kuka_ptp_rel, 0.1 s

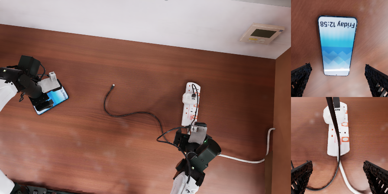R joints -34 89 42 -5 -22 -25, 342 -405 79, 69 -1 -72, -2 -100 -1, 88. L joints -3 122 98 -67 0 47, 404 237 65, -2 0 -100, -75 -66 2, 88. Camera 235 -231 963, 25 4 -97, 14 -99 0

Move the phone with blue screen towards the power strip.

R: PTP_REL {A1 0.83, A2 4.22, A3 0.39, A4 4.32, A5 0.64, A6 0.73}
L: PTP_REL {A1 0.25, A2 0.64, A3 -1.40, A4 2.69, A5 -0.01, A6 0.58}
